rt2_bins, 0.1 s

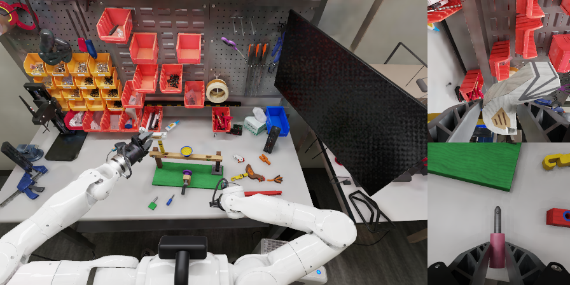R 344 -136 49, 39 8 -92, 20 -98 0, 16. L 525 181 313, 86 -50 -10, 6 -9 99, 34. Camera -81 -61 1046, 62 -2 -78, 0 -100 3

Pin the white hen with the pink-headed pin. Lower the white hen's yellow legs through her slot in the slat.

0 128 128 128 128 128 128 255 129 126 126 129 127 126 255
